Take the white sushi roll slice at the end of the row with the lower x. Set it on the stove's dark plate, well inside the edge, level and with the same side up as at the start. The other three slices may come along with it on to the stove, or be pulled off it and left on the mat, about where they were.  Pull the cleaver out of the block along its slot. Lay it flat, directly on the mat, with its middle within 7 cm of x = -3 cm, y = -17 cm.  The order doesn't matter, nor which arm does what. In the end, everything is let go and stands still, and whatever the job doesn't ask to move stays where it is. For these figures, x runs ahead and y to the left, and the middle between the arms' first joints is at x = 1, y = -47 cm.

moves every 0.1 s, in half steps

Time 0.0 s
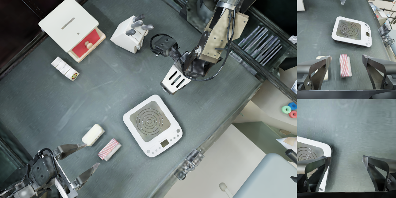C580 R517658288472596497433478429061 L457644231570554546436518575062

R516500518 L507496529506496503491
R533500535 L516492559511494506491
R531494531 L519486564513494505494
R533492532 L521480573515494502500
R537494540 L527476579518494502500
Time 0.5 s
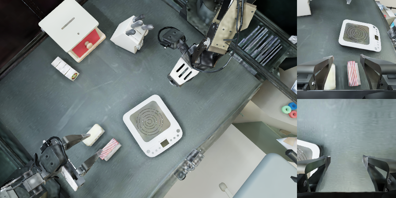C580 R524659294473596498432479430061 L460645241566555552433510574052

R541494544 L528474589520494504500
R544494547 L528474592521494502500
R542496548 L528476592521494502500
R542496548 L526474593521494502500
R527498532 L519474564516494499500
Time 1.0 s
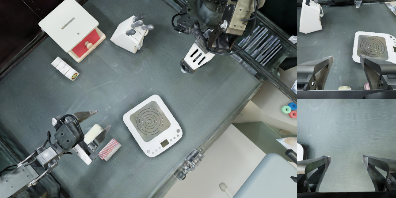C580 R533658305473596497432479430061 L465644258561552560432496573052

R511498515 L517474566518494499500
R501500504 L521472576521496499500
L524472590523496501500
L516472567518496499500
L517472566520496501500
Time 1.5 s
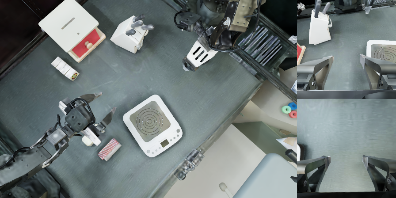C580 R534658306472596497433479429061 L468643272558546567431485571052

L521472576523496501500
L521470590525496501500
L513470567520496498500
L513470567521496499500
L518468576527496502500
